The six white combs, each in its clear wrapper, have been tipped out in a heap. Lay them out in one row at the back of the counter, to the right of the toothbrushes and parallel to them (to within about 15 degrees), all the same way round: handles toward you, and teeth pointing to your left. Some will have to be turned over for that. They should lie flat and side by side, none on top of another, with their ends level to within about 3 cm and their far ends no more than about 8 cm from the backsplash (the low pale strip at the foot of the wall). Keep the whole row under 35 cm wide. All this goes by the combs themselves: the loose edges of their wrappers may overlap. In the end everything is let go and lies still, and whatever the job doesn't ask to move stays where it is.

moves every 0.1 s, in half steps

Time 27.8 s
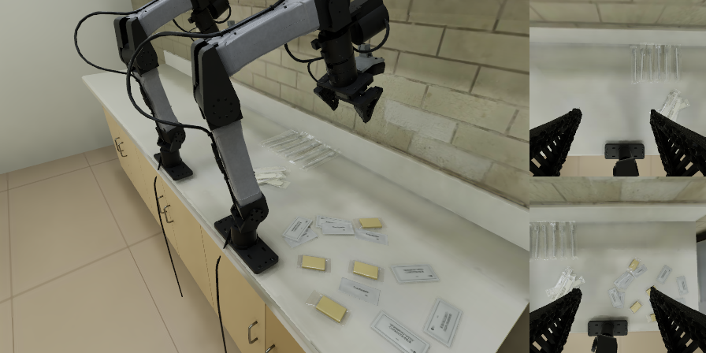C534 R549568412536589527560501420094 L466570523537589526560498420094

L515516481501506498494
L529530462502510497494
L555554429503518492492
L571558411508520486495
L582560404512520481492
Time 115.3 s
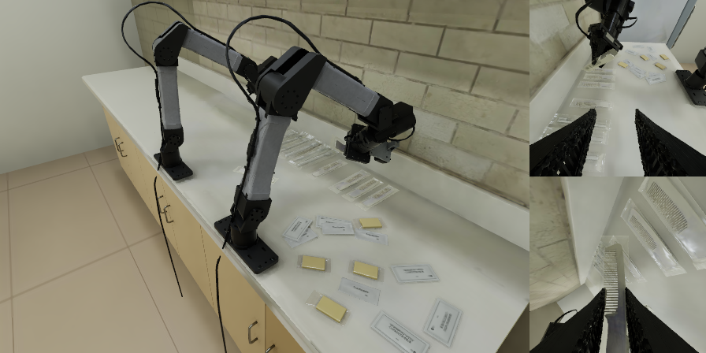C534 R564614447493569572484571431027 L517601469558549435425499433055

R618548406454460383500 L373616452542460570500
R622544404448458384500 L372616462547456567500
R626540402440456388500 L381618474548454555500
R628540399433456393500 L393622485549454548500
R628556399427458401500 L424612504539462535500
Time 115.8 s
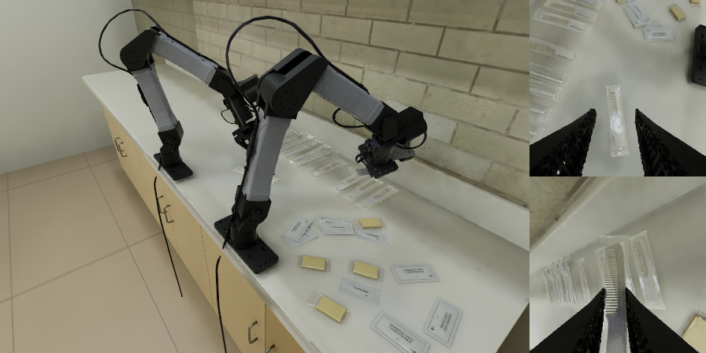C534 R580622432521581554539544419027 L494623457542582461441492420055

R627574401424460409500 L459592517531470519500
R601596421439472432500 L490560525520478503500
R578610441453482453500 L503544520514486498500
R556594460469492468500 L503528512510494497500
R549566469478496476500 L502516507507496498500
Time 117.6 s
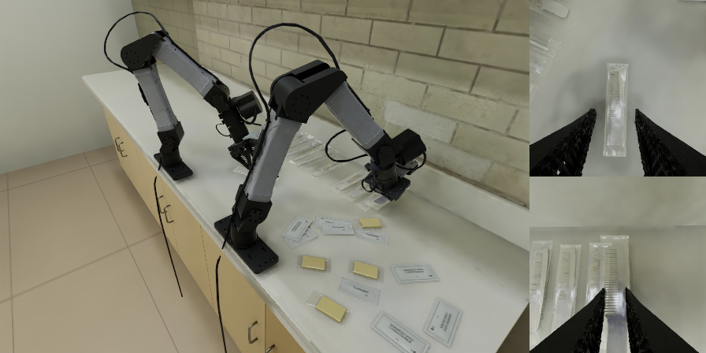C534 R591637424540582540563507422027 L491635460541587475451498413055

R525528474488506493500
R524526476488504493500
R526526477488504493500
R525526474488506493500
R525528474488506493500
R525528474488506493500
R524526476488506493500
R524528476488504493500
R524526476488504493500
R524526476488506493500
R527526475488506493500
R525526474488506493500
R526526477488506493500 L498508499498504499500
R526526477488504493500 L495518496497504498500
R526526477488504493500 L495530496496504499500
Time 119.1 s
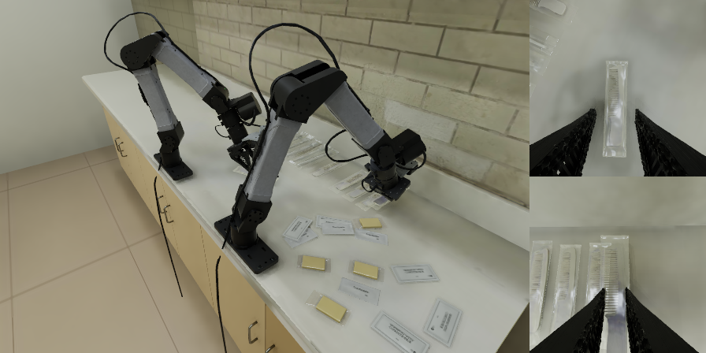C534 R591637424540582540563507422027 L490636460542587475450499413055

R526526477488506493500 L498534496494504498500
R526526477488506493500 L505532496494504498500
R524526476488506493500 L505532496496504499500
R528532474489504491500 L505530494494502501500
R529536472490504493500 L505528496494502501500
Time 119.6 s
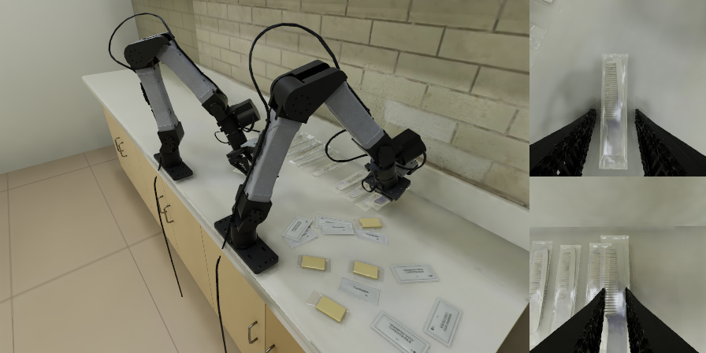C534 R592637424541582540563507422027 L490641460543587475449500414055

R532542469490504493500 L502524497494502501466
R531544466489504494500 L502518497494502501466
R532544469490502493500 L501512496494502501482
R531542473492500494500 L498512499495500504494
R532540474493500492500 L497512498495500506494
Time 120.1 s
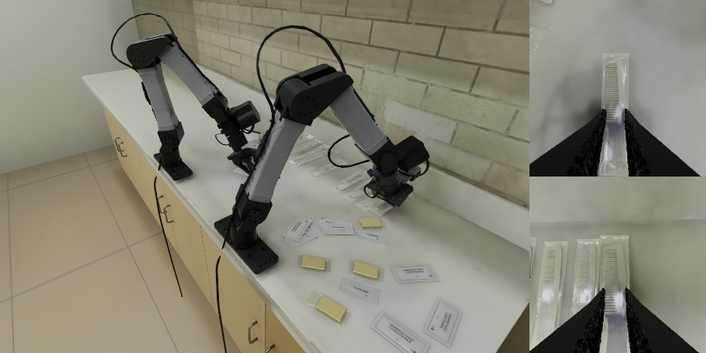C534 R593641421541583538562506422027 L490642460544586475449501414027

R531538476495500494500 L495514496495500506495
R529530482496500492500 L495486496495500506505
R525526484495500494500 L496458499498500506500
R521528486494500495516 L520420500497488510500
R521528486494500495516 L552384502499476512500
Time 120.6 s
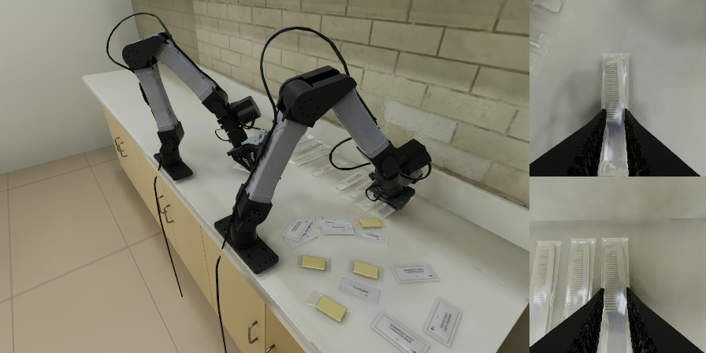C534 R595642420542582539562506422036 L493635460544586475450501413027

R521528486494500495511 L597410502501452518500
R519528485494500495500 L616458504501432528500
R519506485494500495500 L624510510500416536500
R519482485494500495500 L628528518502406534500
R516438482492500497500 L637514522503400522500
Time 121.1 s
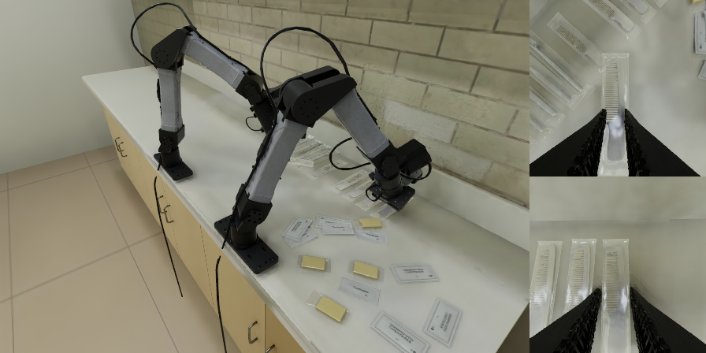C534 R595642420541582539562506422042 L517626457543590489479498402027

R515394481492500497500 L646502524504398511500
R497362465490502493506 L643506524505400506500
R478352450490502493506 L636512527506400505500
R451374432486502499509 L626538527507404500500
R439396425482502507506 L615560528508408499500
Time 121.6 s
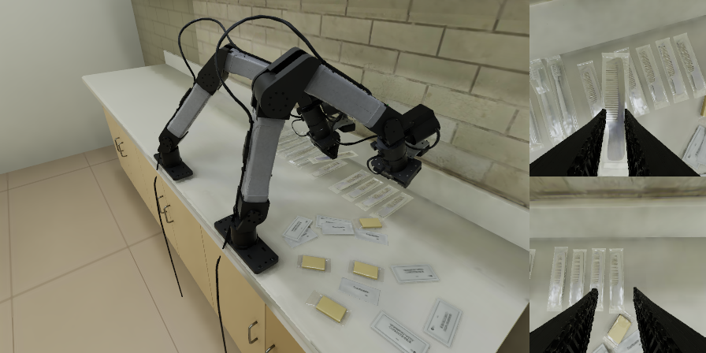C534 R589616415542582538562504421051 L557623456547587515537496407027

R446424433484502508506 L562592530508430503500
R456442443484502508500 L520614530508450509500
R478468460486500505500 L481602531507468513500
R495484474487500500500 L486578525507480510500
R509492479490500497500 L488558519507486508500
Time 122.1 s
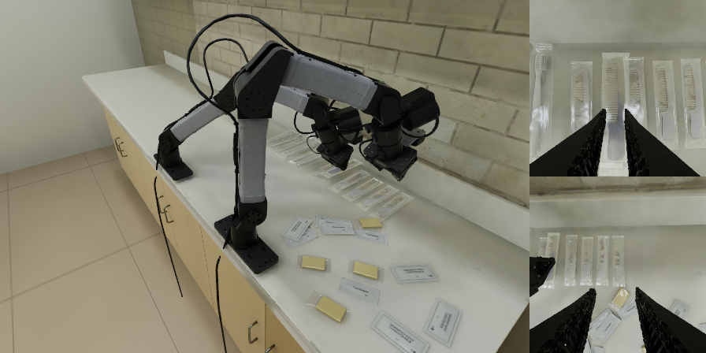C534 R581608410537586535561506421055 L563634458542587526557497418027

R516492479489500494500 L492550517505490506500
R519490482490500493500 L493550515507492508500
R522488481490502490500 L493548515507492508500
R522486481490502490500 L493544515507492508500
R525486481490502490500 L493544515505492506500
R525486481490502490500 L495544514505494506500
R525486481490502490500 L495544514507494508500
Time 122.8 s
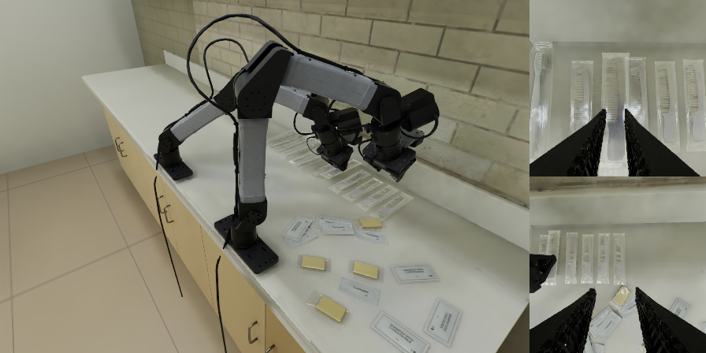C534 R580608409536587535561506421055 L563635458542587527558497419027

R525486481490502490500 L493544515507494508500
R525486481490502490500 L493544515507494508500
R522490481492502491500 L493544515507494508500
R517496485492502494500 L492544514507494508500
R510502490 L493544515507494508500
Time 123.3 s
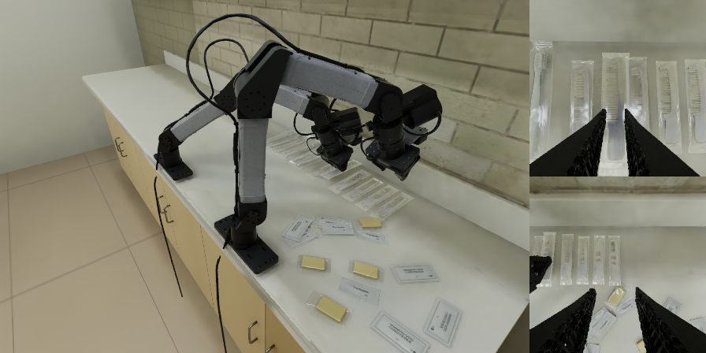C534 R582606408539586532561502421055 L563636458541587527558498419027

R508502496 L493540512505494506500
R507502498 L494532511504494505500
R507500498 L495528509504494505500
R507500498 L494528511504494505500
R507500498 L494528511504496505500
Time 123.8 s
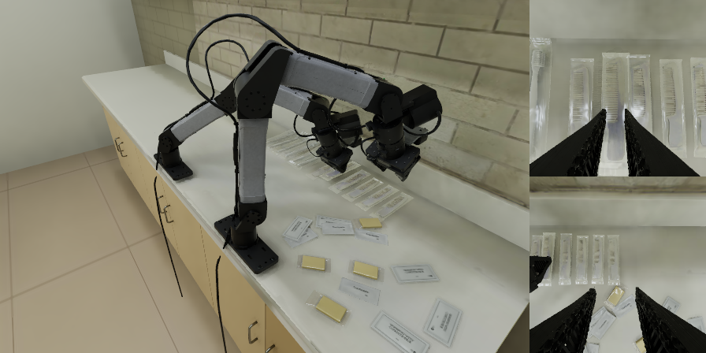C534 R582607407539587532561501421055 L562637459541587528559498419027

R507500498 L494528511505496504500
R507500498 L495526509505496504500
R506502499 L495526509504496505500
R506502499 L497522510505496504500
R504504501 L498522509505496504500
R504504501 L497522510505496504500
R504504501 L498522509503496502500
R504504501 L497524510
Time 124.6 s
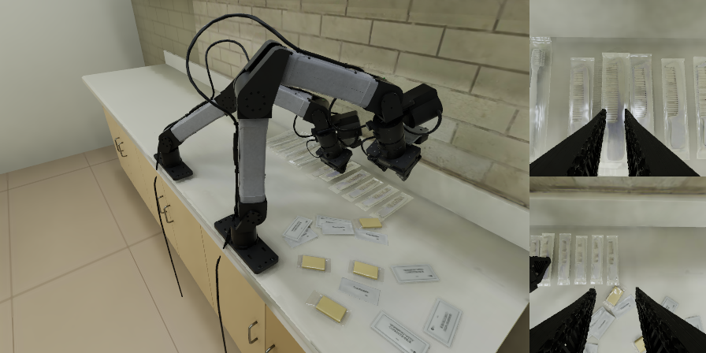C534 R582606407540587531561500421055 L562638459540587528559499419027

R504504501 L495526514
R504504501 L495528516502496501500
R504504501 L494524518
R504504501 L497514520
R504502501 L503504520501494496500
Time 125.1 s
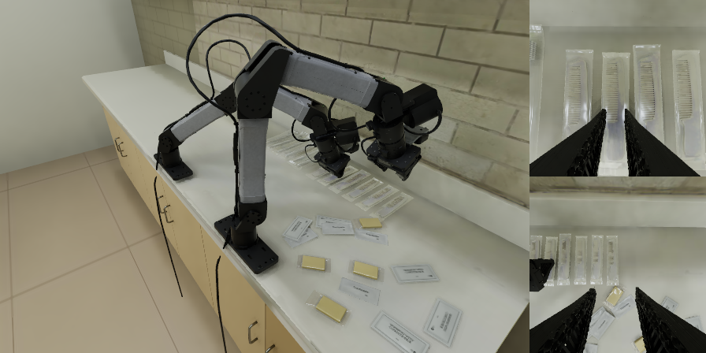C534 R582606407540586531561500421055 L561643459540587529559500419027

R502504501 L502498517
R502504501 L498496516
R502504501 L496496515498496499515
R502504501 L496496515500496500515
R500504500 L495498516500496500510
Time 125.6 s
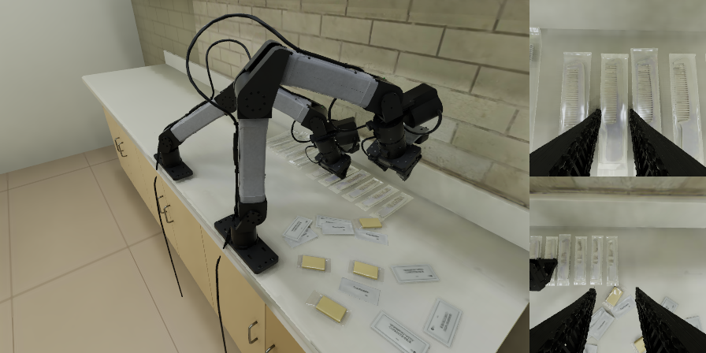C534 R583606407540586531561500421055 L562643459542586529559498419041

R500504500 L492498517
R500504500 L489470514
R502504501 L489442511
R500504500 L485392506500496503506
R500504500 L485340503499496502506
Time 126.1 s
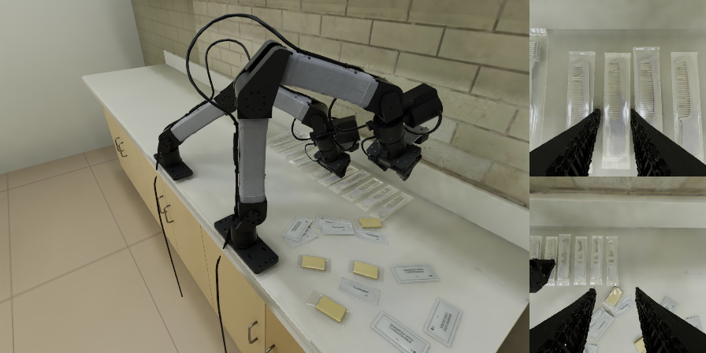C534 R583606407540586531561500421055 L562638459540587529559500420045

R502504501 L475308490500496497518
L449312478503496500515
L423360469504498508516
L417396466507498510509
L433436486507496510505
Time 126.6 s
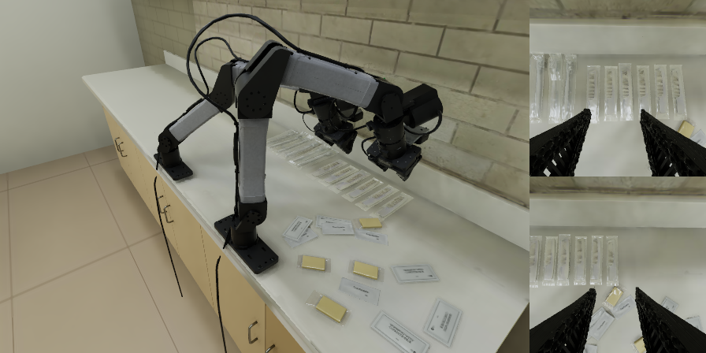C534 R583606407540586531561500421055 L557613451543586528558498418069

L455456506507494508500
L474462520506492502500
L483462522504492498500
L487462520502492497500
L488462519502492497500
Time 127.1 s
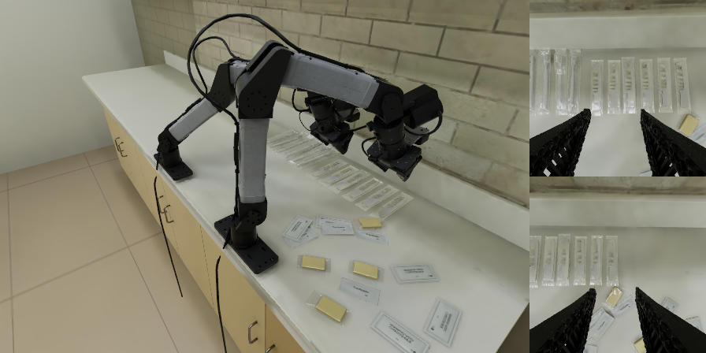C534 R583607407540586531561500421055 L554612451540587529558501419069

L488462519502494497500
L488462519502494497500
L490462520502494497500
L488462519502494497500
L490462520502494497500
L488462519502494497500
L488462519502494497500
L488462519502494497500
L488462519502494497500
L488462519502494497500
L492464517502494497500
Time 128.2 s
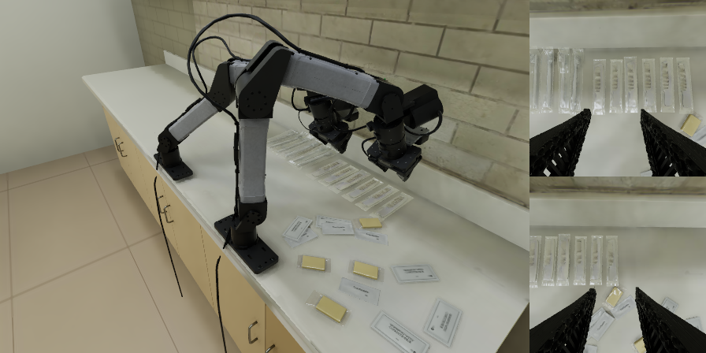C534 R583607407540586531561500421055 L553611452539587531559502419069

L496466512501496496500
L498478506
L495492506
L498498506
L499500504
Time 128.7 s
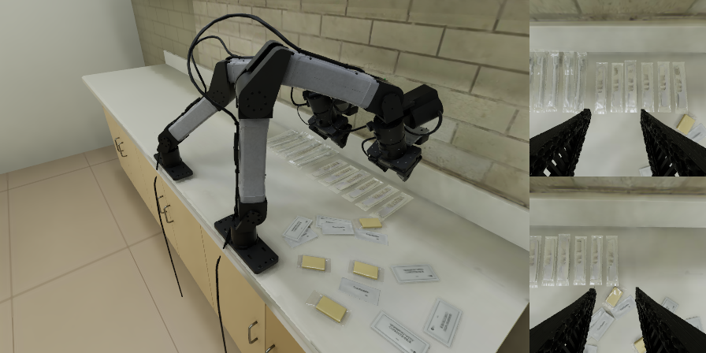C534 R583607407540586531561500421055 L553608452540586531560501420069

L499500504
L500498503
L500498503
L500498503
L502500504
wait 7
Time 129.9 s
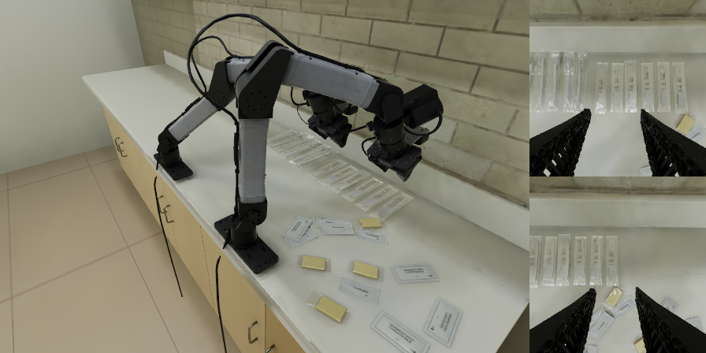C534 R583607407540586531561500421055 L553607452540586531560501420069

hold
hold
hold
hold
hold
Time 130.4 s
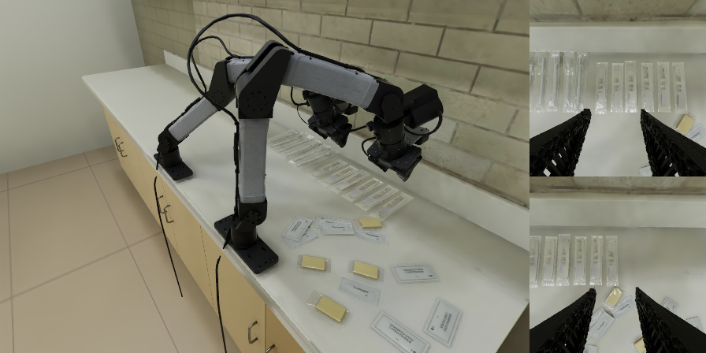C534 R583607407540586531561500421055 L553607452540586531560501420069

done
